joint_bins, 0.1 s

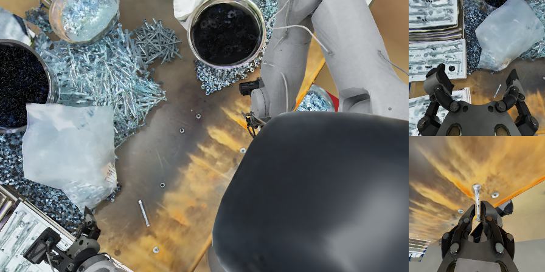R joints 27 -55 -86 -127 111 7 -26, 180 -284 52, 0 -1 -100, -74 -68 0, 11. L joints 88 -84 -94 -126 78 -7 -64, 462 255 256, 81 -9 -58, -12 -99 -1, 121. Camera 202 30 1071, 11 -18 -98, -86 -51 0

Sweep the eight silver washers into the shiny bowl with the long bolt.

123 123 137 128 132 128 124 11 128 128 128 128 128 128 128 255
